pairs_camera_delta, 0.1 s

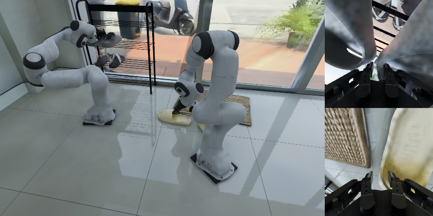R 96 18 1392, -41 43 81, -31 77 -56, 36. L -489 -602 1534, 28 -17 95, -91 26 31, 24. Camera 894, 0 -81 -59

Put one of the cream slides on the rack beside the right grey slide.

R: position x=-2 y=+3 z=+6 rotation rx=+0.0 ry=+0.1 rz=-0.1 grip=+1 | L: position x=+0 y=+0 z=+0 rotation rx=+0.0 ry=+0.0 rz=+0.0 grip=-1
